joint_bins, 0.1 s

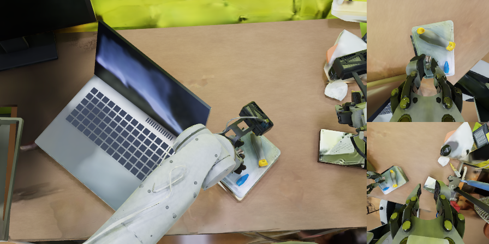R joints -80 -33 85 -106 -35 12 65, 446 -394 199, 50 5 -86, 9 -100 0, 33. L joints 36 -103 -23 -44 56 -12 -51, 429 -167 72, 18 -40 -90, -91 -42 0, 12. Camera 189 12 1085, 32 -7 -94, -22 -97 0

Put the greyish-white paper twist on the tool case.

128 128 128 128 128 128 128 70 128 126 128 132 129 127 131 0
